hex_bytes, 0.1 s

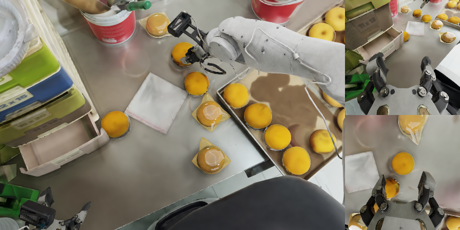R 62 916 487, -37 86 35, 64 -3 77, 92. L -259 823 26, 27 40 88, 95 1 -30, 91. Camera 1001, 0 96 28, 100 0 0

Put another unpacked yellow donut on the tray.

8428048357FC7FC7F53958008008008008008003E1
